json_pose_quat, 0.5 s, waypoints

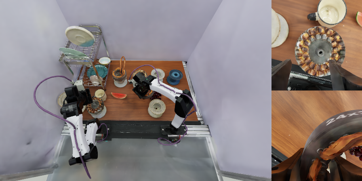R 246 -44 142, 20 24 -95, 76 -65 0, 35. L 155 347 254, 69 18 -70, 26 -97 0, 57. Camera -182 5 961, 50 0 -86, 1 -100 1
{"right": {"position": [0.246, -0.044, 0.142], "rotation": [0.067, -0.896, -0.415, -0.141], "gripper": 0.035}, "left": {"position": [0.155, 0.347, 0.254], "rotation": [0.051, -0.915, -0.119, -0.382], "gripper": 0.057}}

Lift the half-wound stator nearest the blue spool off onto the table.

{"right": {"position": [0.221, 0.016, 0.086], "rotation": [0.088, -0.887, -0.416, -0.180], "gripper": 0.000}, "left": {"gripper": 0.058}}
